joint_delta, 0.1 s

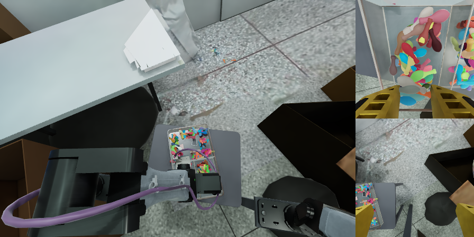R joints -12 77 98 -83 -5 -11, 278 -355 316, 49 -2 -87, 0 -100 2, 93. L joints -81 122 53 -21 0 -97, 47 13 -99, 0 1 -100, 28 -96 -1, 31. Camera 51 0 561, 37 11 -92, 13 -99 -7

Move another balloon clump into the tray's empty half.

L500500500500500500496
